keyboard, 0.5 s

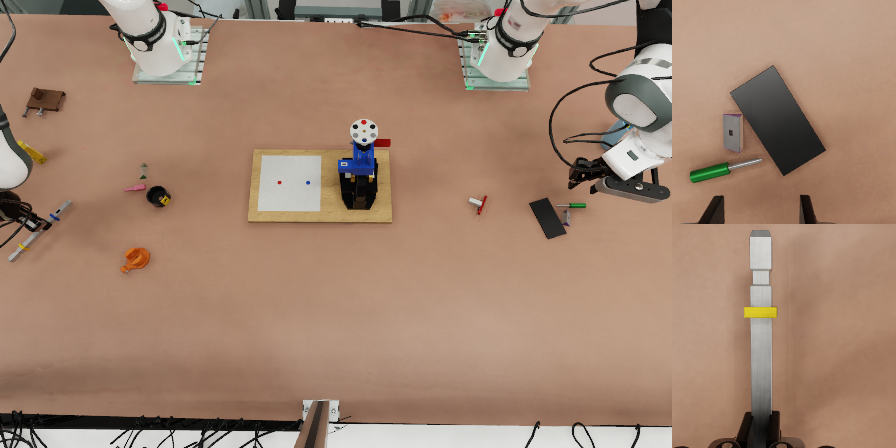R -754 889 300, 1 100 -2, -82 2 57, 12. L 601 803 368, -1 100 0, -97 -1 26, 50. Camera 936, 0 95 32, 100 0 0

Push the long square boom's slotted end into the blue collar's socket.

R> d9 f1 w9 e19 x12 L> x1
